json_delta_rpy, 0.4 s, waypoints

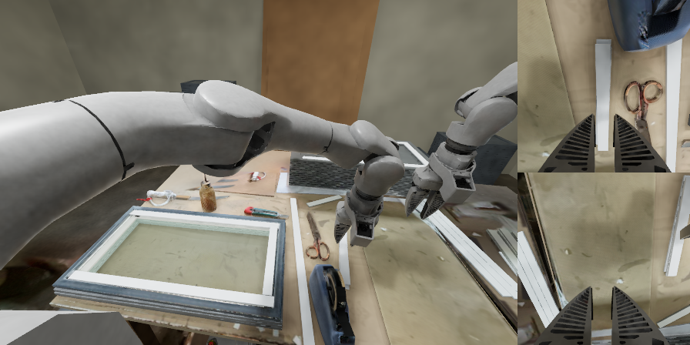R 262 -450 131, 17 -5 -98, 26 96 -1, 33. L 223 -234 53, 25 -6 -96, 28 96 1, 32. Base. Camera -234 28 573, 86 1 -51, 1 -100 -1

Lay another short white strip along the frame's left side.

{"right": {"position": {"x": 0.0, "y": 0.0, "z": -0.1}, "rotation": {"roll": 0.0, "pitch": -0.1, "yaw": -0.1}, "grip": 0.28}, "left": {"position": {"x": -3.8, "y": -1.2, "z": -26.5}, "rotation": {"roll": 0.0, "pitch": 0.2, "yaw": -0.1}, "grip": 0.28}, "base": {"forward": 0.0, "left": 0.2, "turn_left": 0.0}}
